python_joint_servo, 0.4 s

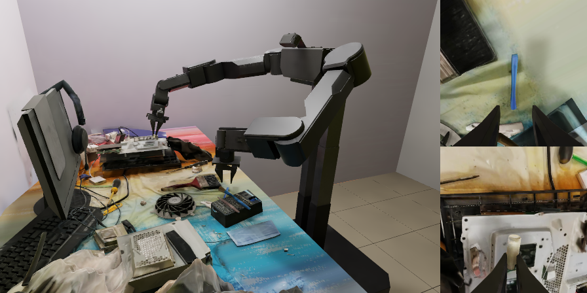R joints -78 40 91 -46 -21 60 5, 584 -339 157, 27 28 -92, 96 -9 26, 9. L joints 57 -23 -84 83 44 -56 -66, 369 54 64, -4 -8 -100, -87 49 0, 33. Camera 719 936 548, -32 -88 -34, -94 34 0
right.servo_j([-1.356, 0.699, 1.586, -0.804, -0.372, 1.050, 0.084])
right.gripper.move(0.009)
left.servo_j([0.992, -0.396, -1.465, 1.453, 0.773, -0.984, -1.152])
left.gripper.move(0.033)

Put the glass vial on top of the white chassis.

right.servo_j([-1.351, 0.695, 1.590, -0.790, -0.341, 1.048, 0.050])
right.gripper.move(0.000)
left.servo_j([0.985, -0.393, -1.464, 1.448, 0.762, -0.984, -1.140])
left.gripper.move(0.034)
